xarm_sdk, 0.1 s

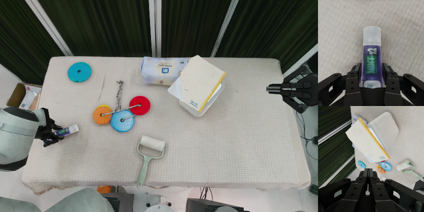R 400 -293 368, 32 68 -66, -83 -12 -54, 1. L 307 466 26, 13 -27 -95, -91 -42 -1, 35. Camera 113 18 871, 38 3 -92, 7 -100 0
right.set_servo_cartesian([399.9, -293.1, 367.7, -140.5, 31.8, -58.0])
right.set_gripper_position(13)
left.set_servo_cartesian([306.7, 466.4, 25.9, -179.7, -17.6, -65.2])
left.set_gripper_position(352)

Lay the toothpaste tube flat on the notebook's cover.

right.set_gripper_position(4)
left.set_servo_cartesian([306.0, 464.6, 45.5, -180.3, -17.9, -65.0])
left.set_gripper_position(0)
